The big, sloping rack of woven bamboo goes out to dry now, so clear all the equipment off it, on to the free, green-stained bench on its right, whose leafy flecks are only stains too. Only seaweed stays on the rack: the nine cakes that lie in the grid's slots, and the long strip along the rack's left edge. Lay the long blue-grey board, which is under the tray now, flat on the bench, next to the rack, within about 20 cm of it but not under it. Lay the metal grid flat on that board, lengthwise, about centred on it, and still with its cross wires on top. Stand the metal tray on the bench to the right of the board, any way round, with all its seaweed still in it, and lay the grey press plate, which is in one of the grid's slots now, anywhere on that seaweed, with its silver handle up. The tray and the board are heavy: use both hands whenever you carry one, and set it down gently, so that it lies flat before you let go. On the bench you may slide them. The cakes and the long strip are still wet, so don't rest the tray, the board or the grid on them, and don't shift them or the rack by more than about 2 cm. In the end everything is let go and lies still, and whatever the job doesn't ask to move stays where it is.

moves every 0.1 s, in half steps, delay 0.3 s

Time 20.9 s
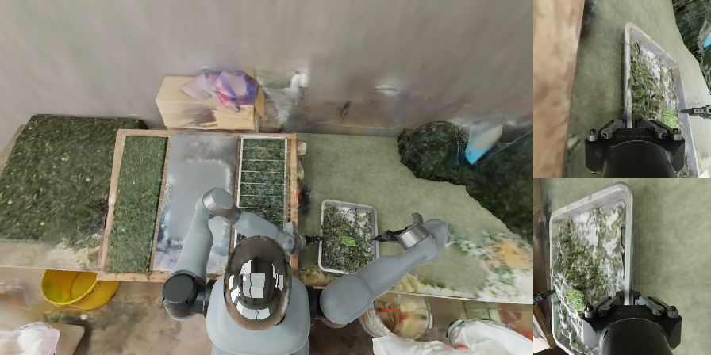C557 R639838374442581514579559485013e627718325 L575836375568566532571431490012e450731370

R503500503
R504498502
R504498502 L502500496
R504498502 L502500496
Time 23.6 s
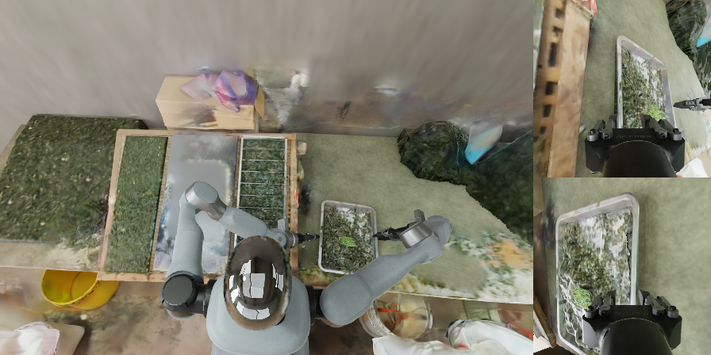C557 R641834375444582513580558486040e627713324 L564821371569566531572431488040e434723371

R484482498 L456476489497508503500
R482488495502500493500 L454482486497506503500
R480494494500500489500e502450482 L442478483497508503500
R468488495503500492500e503448477 L431474486497510503500
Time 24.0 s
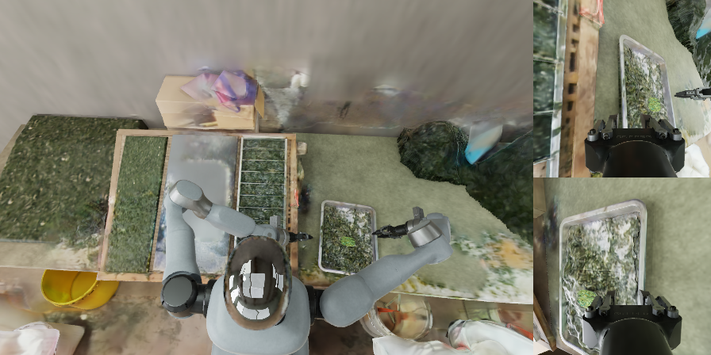C557 R638829377447584515583554487040e629704321 L554816368569568524572432485040e422719370

R477494497503500494500 L455482488497508500500
R475494497503500494500 L453486492499506501500
R477496494502502490500 L441486490497506503500
R469492497502500490500 L428484494497506503500e424478462
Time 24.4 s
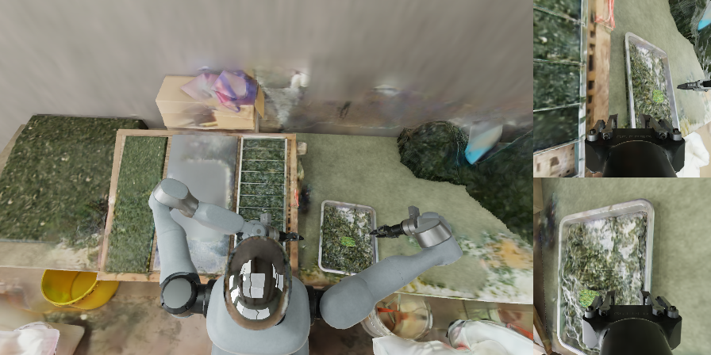C557 R635828376454587516587548488040e629696318 L543812365568570519573434483040e411712367

R475494497502500493500 L452488493e447490471
R476496495502500493500e508484470 L451492495499502501500
R476496495503500492500e509482466 L441490493499506501500
R468494498504500490500 L425492497
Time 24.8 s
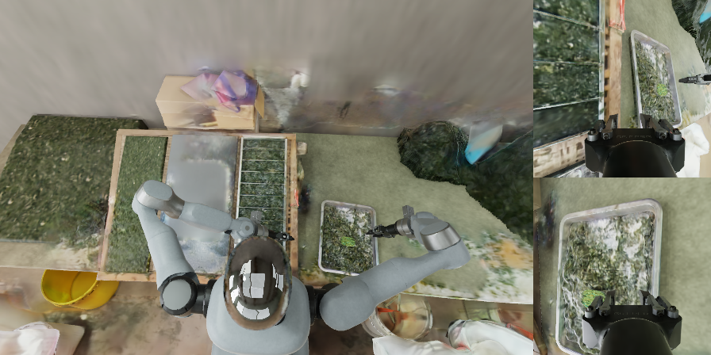C557 R631827376460590517590542488040e630690314 L531810364568572514573435481040e400708361

R476494498503500494500 L452494499500502500500
R475496494502500496500 L452496496497504500500
R479498495502502490500 L439494497
R469496497503500489500 L424496504499502501500
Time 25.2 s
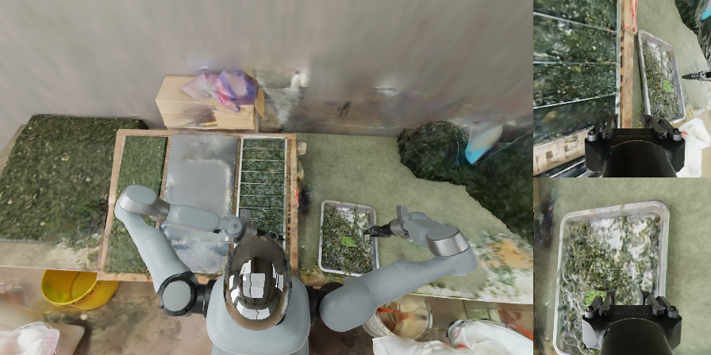C557 R627826376466592519593536489040e631686309 L519809363567573512574435480040e389704354

R475496497502500493500e506494477 L452496496
R475496497502500493500e506498477 L452496502500500500506
R475498499503500492500 L439498497500502500506
R466496499503500492500 L426500501
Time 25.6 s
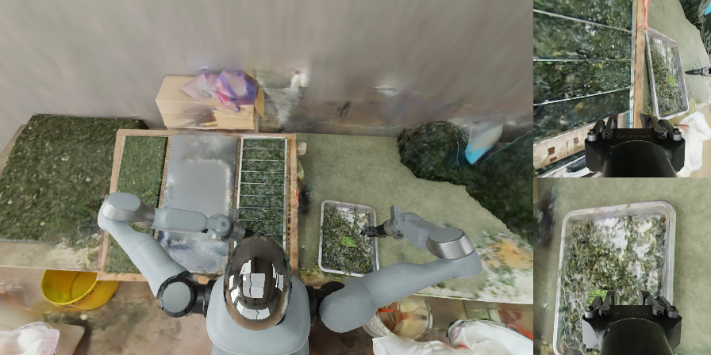C557 R623826376473594521595530488040e631683306 L507808362567574509573435479040e379702345

R477498497502500493500 L453498503
R476498498502498493500 L450498503500502500500
R476498498503500489500e505500487 L438498502
R469498497502500487500e505502485 L423502510e456514423
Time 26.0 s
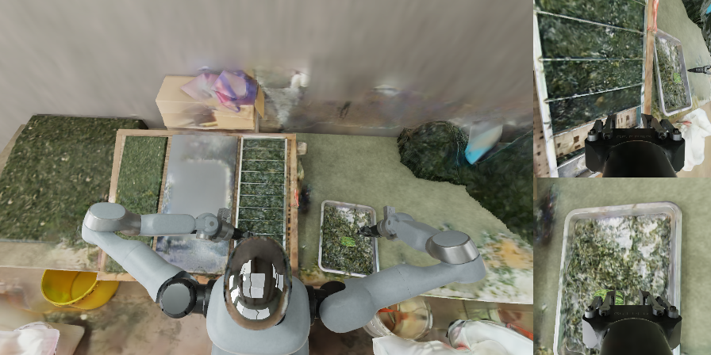C557 R619825376479595522596524488040e631682303 L495808362567574508573436478045e371701334

R470496501 L450500506
R473498501503500494500 L450500506499500501500
R477500502504500490500 L439498503
R465498498502498490500 L423500510
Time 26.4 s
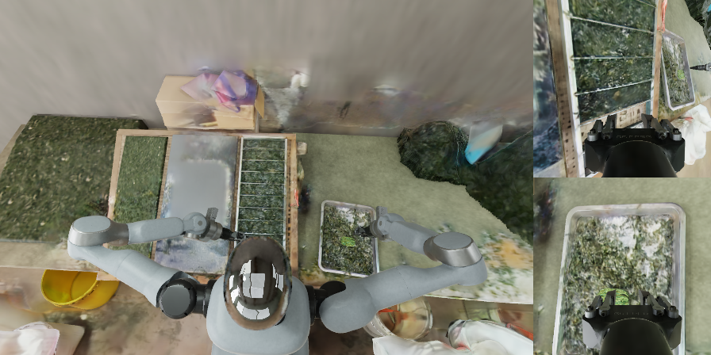C557 R615825375487596523598516489040e631681302 L484809361567574507573436477045e364702322

R475498499502498493500e506508494 L449500507500500500500
R476500498502500493500e507514493 L450500506500500500505
R473502498502502490500 L438498504500502500505
R463502499502500490500 L423502507
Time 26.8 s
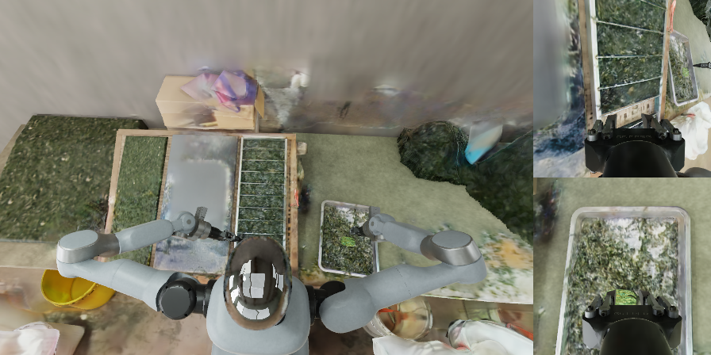C557 R610824376493597525599510489040e631680303 L472809361566575505573436477045e359705310

R475502497502498493500e503510503 L449500507
R477502497502498493500e504514502 L449502505500500500500
R473502498502500490500 L436500503
R465502498502500490500 L416504505500502503500
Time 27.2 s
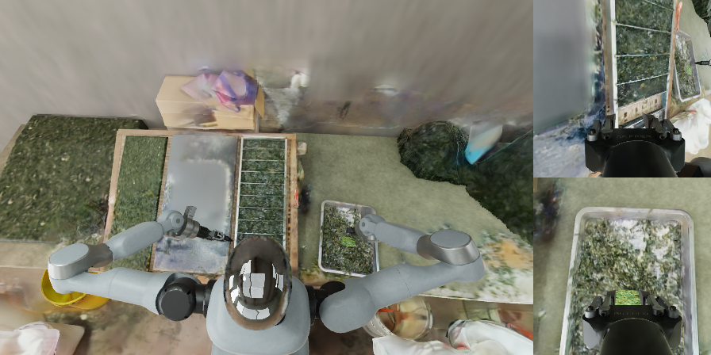C557 R606824376500596527599503489040e631681304 L460809361566575504573436477049e357707301

R475502497502498493500 L439504506e514432523
R477504497502498493500 L442504506e519428532
R476504498502500490500 L436502500499502501500
R466504499500500489500 L418508501
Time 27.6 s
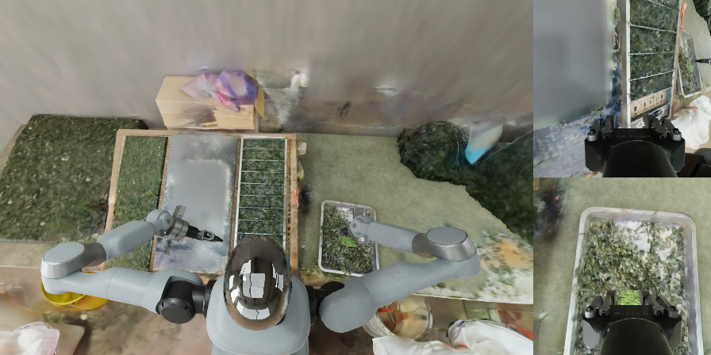C557 R602824376507596528599497489040e630682308 L448809361567574503573436475049e357699300

R476502498500500492500 L446502507e521452530
R476502498502498493500e490508527 L445504503500500503505e525448537
R476504498502500490500e488510534 L436504494499504501505
R468504498503500489500 L418510495
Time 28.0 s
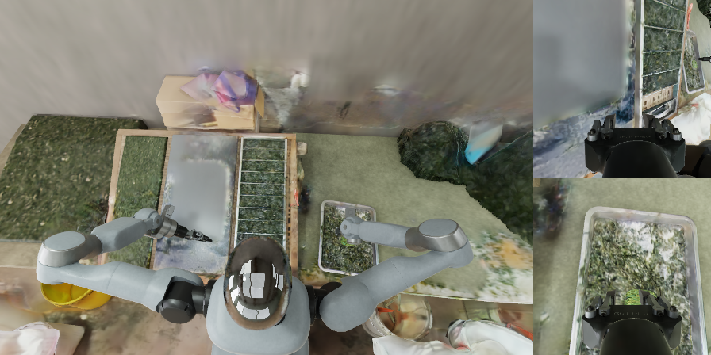C557 R597824377513595529599490488040e627682314 L436809361566575502573436475049e360688304

R475504497502498493500 L442506500e518474527
R476506495499498493500 L443506499e522470532
R477504500500500489500 L437508489497502503500
R466504502503498489500 L421514484
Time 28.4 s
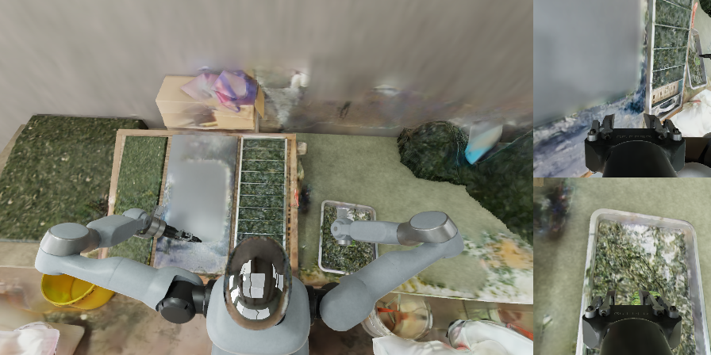C557 R593824377520593531598483488040e624684321 L424810361566575500572436474053e364682309

R476504498502498493500 L448506495
R477504497500500492500 L448510492
R477504500502502490500 L441510485e501504507
R467506501503498489500e468522547 L424516479500500503500e498510507
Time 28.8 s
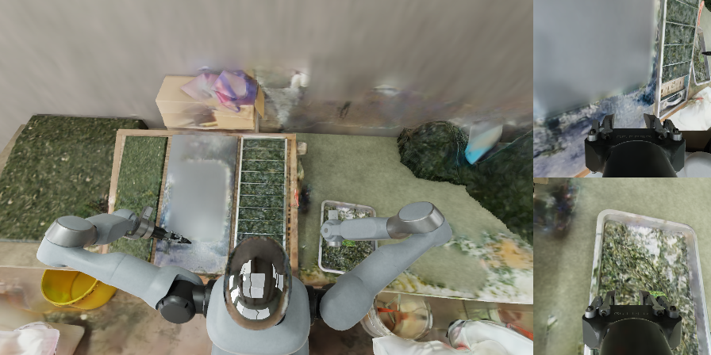C557 R589825377526591533596476488040e619685330 L413811359565576499573437475053e366679313

R479504498500498492500 L447512485
R475504497500500492500 L451512486
R476502501502500490500 L444514476
R467506501502498490500 L429520469
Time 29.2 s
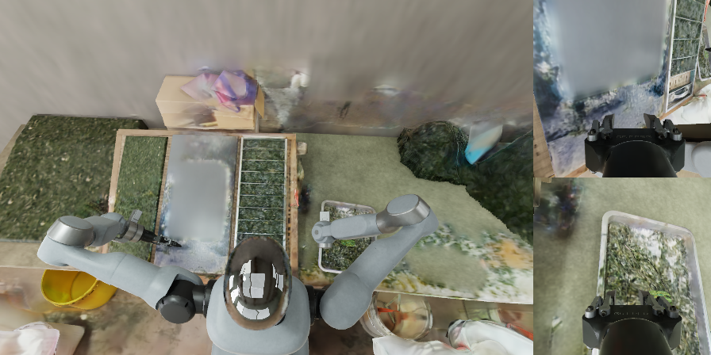C557 R584825378533588534594470487040e613688338 L401813355565576499573437474053e366680313

R482504501502500493500 L452514482
R479504501503500492500 L454514481
R479504501503502489500 L447516473
R469506502500500489500 L436522465
